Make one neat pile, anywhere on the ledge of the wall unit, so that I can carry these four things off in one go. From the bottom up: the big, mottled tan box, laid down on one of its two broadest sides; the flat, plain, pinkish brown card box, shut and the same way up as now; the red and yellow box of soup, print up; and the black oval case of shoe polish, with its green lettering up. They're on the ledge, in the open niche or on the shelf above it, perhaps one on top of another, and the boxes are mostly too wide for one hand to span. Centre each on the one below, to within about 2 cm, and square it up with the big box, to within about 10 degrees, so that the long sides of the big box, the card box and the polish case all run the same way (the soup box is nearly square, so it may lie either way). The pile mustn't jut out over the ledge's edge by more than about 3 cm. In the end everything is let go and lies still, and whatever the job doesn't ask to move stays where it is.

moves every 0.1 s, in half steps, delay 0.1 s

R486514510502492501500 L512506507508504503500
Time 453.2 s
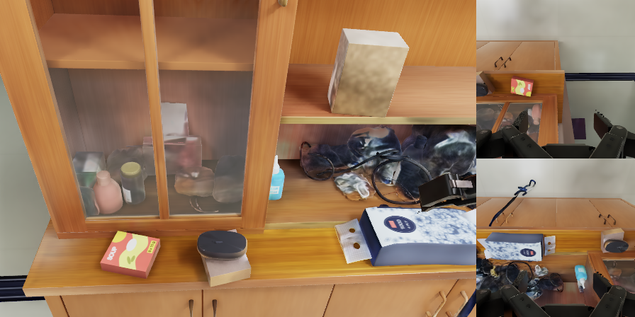C538 R583603353496586551400501491087 L401604335496587550400500492087

R471530520502484504500 L524514515516508508500
R446556537507470507500 L546526529531516515500
R433570548508462510500 L558532536538522519500
R420584556510454511500 L570538543546526521500
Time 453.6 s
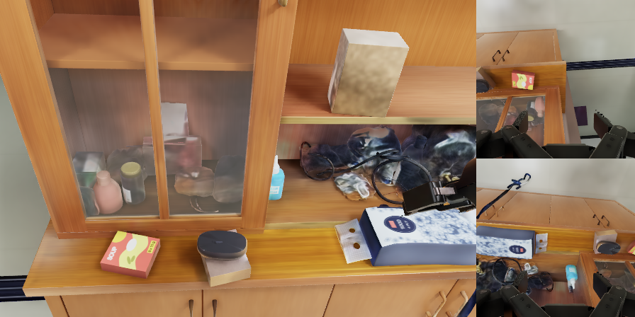C538 R577609358488584552402498479087 L406607338495579561400495498087

R416586559510452511500 L571538544547526522500
R415588558511452512500 L574540544547526522500
R415586558510452511500 L574538544547526522500
R418584555510454511500 L571538542546526521500
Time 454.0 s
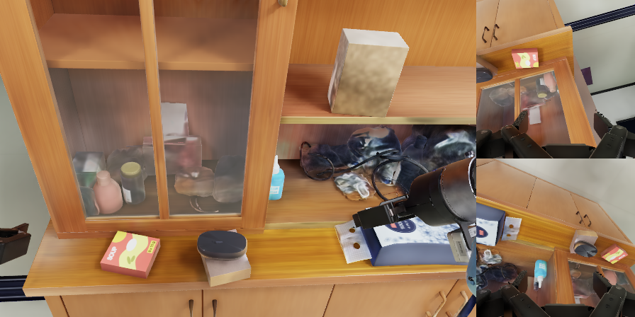C538 R561625368466579551413494451087 L419614346497557582403480511087

R422580553508454510500 L567536540543524522500
R434570546508460510500 L557532533538520519500
R441560541506466509500 L553530528532518517500
R450552535506472509500 L543526525528516515500
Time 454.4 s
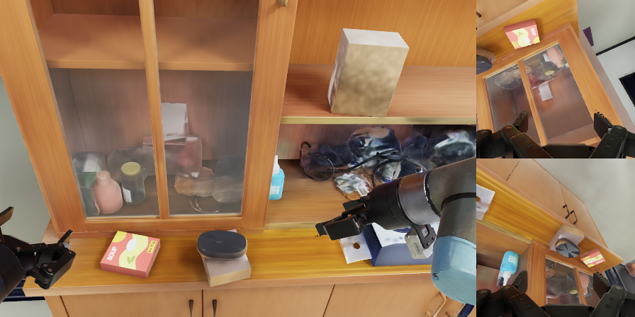C538 R548639378448574543430492429087 L431620353504533594408464517087

R452548531506474506500 L542524524525514513500
R456546529506474506500 L538524522525514513500
R457544527506476506500 L539524520523514512500
R458544530506474506500 L538524522524514515500
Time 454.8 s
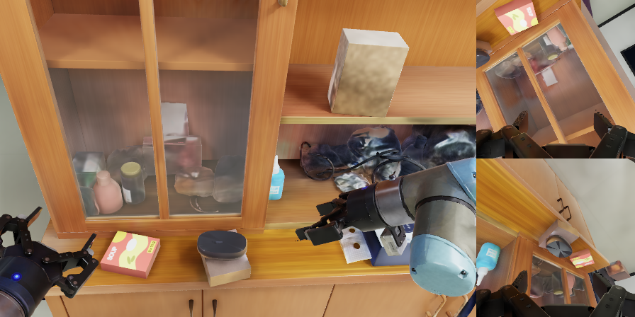C538 R539648383438570536443492418087 L438624357511517598413454518087

R455544531506474506500 L540524523525514513500
R449550537506470506500 L543526525528516515500
R445556539507470507500 L549528528531516515500
R434568546508462510500 L559532534538520519500
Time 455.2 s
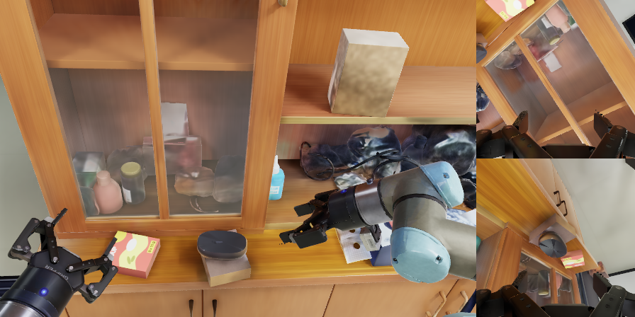C538 R531657389430567527459493409087 L446628361520502598419444517087

R426578551510458511500 L568538538541522521500
R421582555510454511500 L570540539545524523500
R422582553510454511500 L568540538545524523500
R438566544508462510500 L554532531536520518500
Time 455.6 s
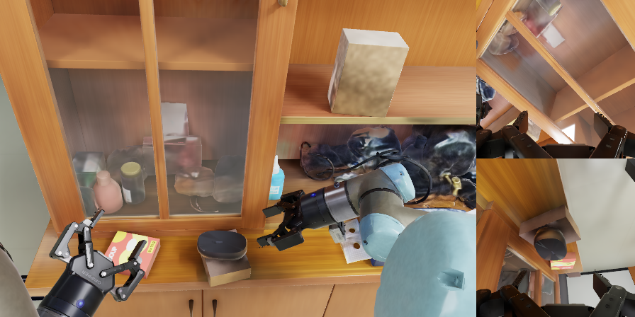C538 R517671398421561510484496401087 L458634368534480592429430511087

R451552533506472509500 L542526524527516514500
R476526516502488504500 L521512511513508506500
R489510507 L508506505505502503500
hold
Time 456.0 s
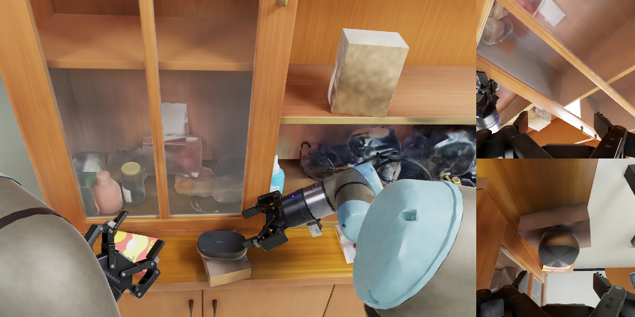C538 R509679403418557500500499400087 L465638372544469584436424506087

hold
hold
hold
R496514500
R490530501
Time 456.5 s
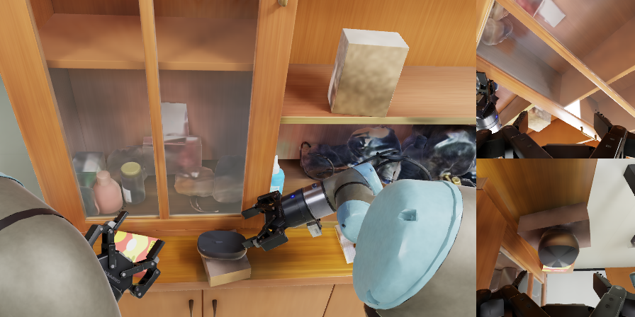C538 R509679404418557500500499400087 L465638372544469585436424506087

R483544501500502500500
R478548501
R478540498
R479534499
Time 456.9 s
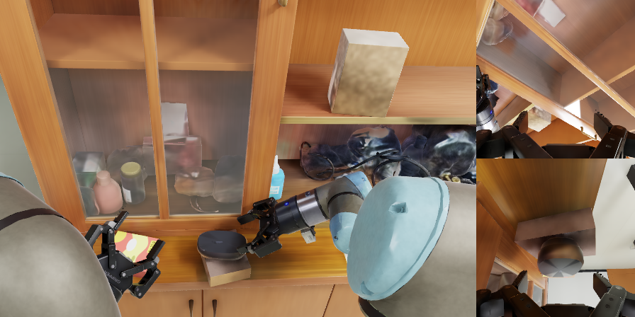C538 R506686404418557501499500400087 L465638372544469585436424506087

R481528500
R479530499
R480528497
R482526498
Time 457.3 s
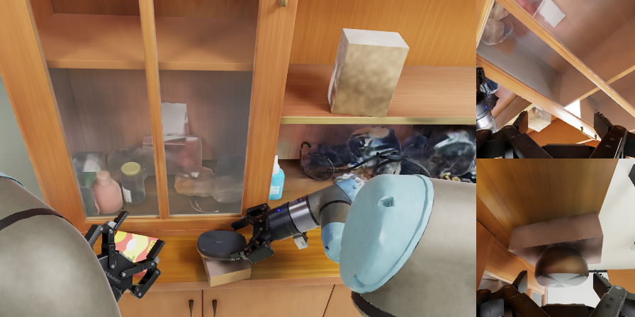C538 R503691404418557501499500400087 L465638372544469585436424506087

R489516498500500500460
R496508500500500500460
R498502499500500500460
R500502500500500500460
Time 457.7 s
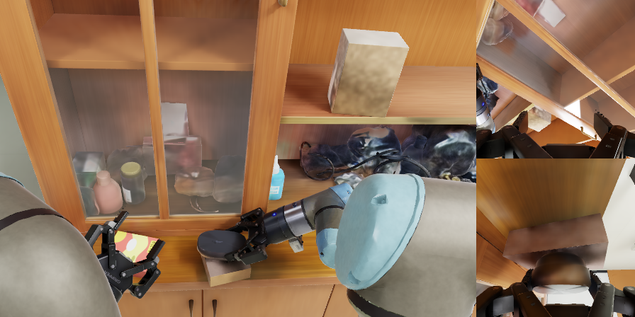C538 R501694404418557501499500400071 L465638372544469585436424506087

R500502500500500500460
R500502500500500500460
R500502500500500500460
hold
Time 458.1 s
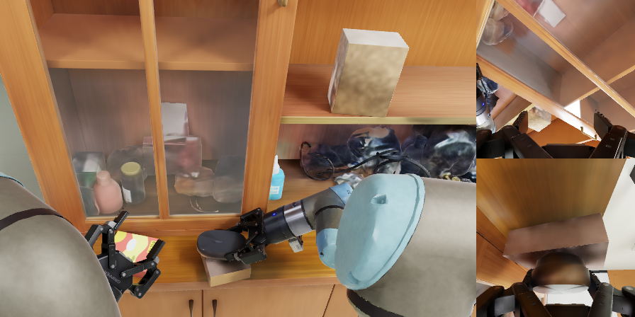C538 R501694404418557501499500400070 L465638372544469585436424506087

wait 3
R501492498
R501484498
R500472500
R499466502
R501464503
R500470500
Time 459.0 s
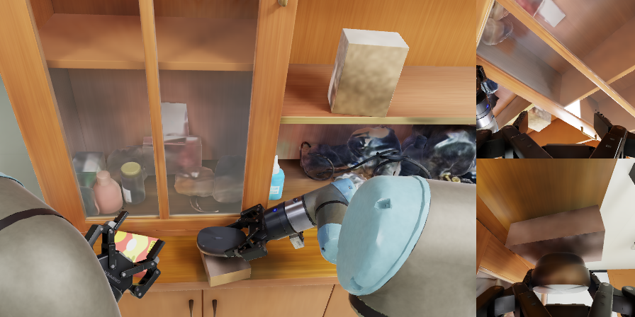C538 R501690404418557501499500400070 L465638372544469585436424506087

R500480500
R500490500
R501496503
hold
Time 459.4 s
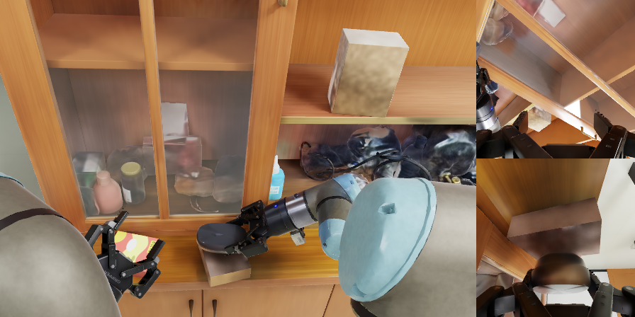C538 R501687403418557501499500400070 L465638372544469585436424506087

hold
hold
hold
R494486494491506499490
R489474491482510496490 L502500501
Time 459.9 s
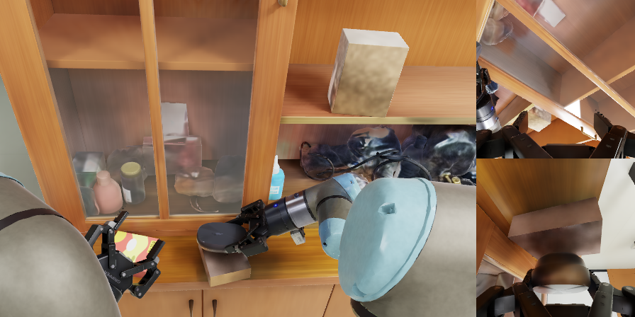C538 R501687404418557501499499400070 L465638372544469585436424506087

R478454482466518493490 L502498501
R473444479459522491490 L502498504
R469434474451526491490 L502498504
R469432474450526490490 L501498506
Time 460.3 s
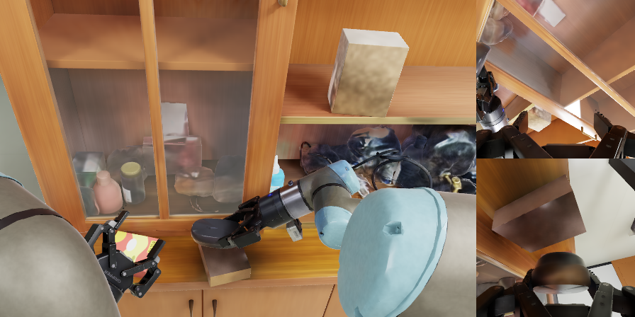C538 R497678400420561497487479403070 L465638372544469585436424506087

R468432473450528490490 L501498506
R468432473451528488490 L501498506
R468432473450528490490 L502500504
R468430475450526490490 L502498504
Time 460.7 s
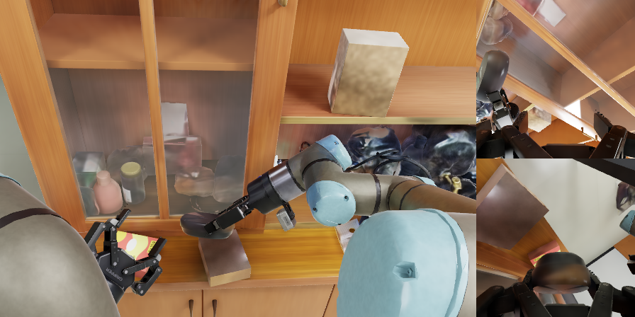C538 R492666395424564491469451419070 L466638373544469585436424506087

R466430474450526490490 L501498506
R468430473451526488490 L501498506
R468432473450528490490 L501498506
R469430474450528490490 L502498504
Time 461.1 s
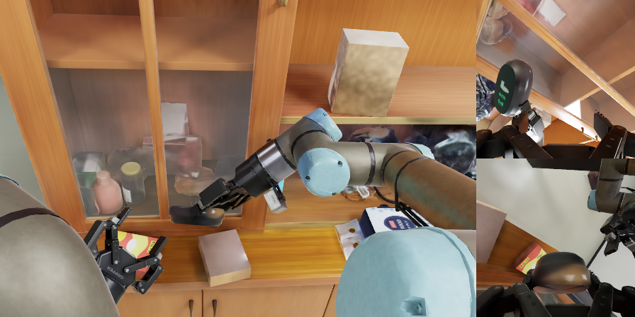C538 R486653391426565483453431444070 L466638374544469585436423506087

R466430474450528490490 L501498506
R468430473450526490490 L501500506
R468432473450526490490 L501498506
R469434474451526491490 L502498504
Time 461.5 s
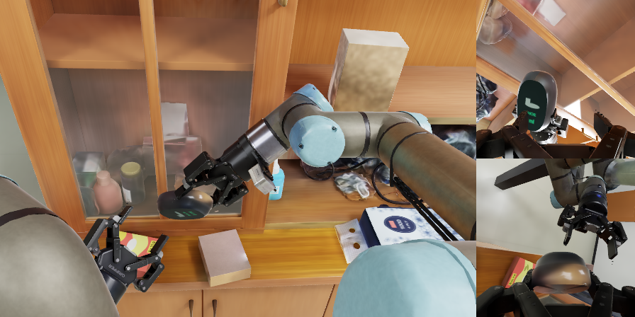C538 R480641386426563475441422478070 L467638375544469585436423506087

R473448479460522492490
R479458485471516494490
R488478493486508496490
R495490497494504499490
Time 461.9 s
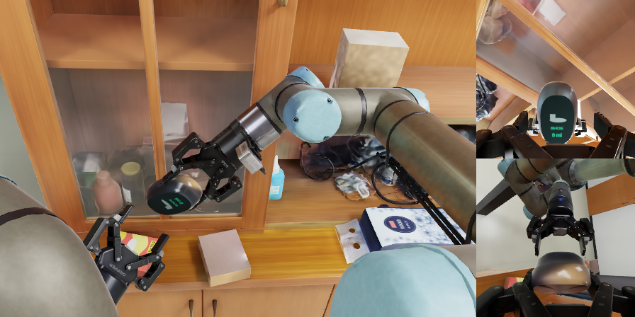C538 R476632382426560470436423504070 L467637375544469585436423506087

hold
hold
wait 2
L508494514
L514490527
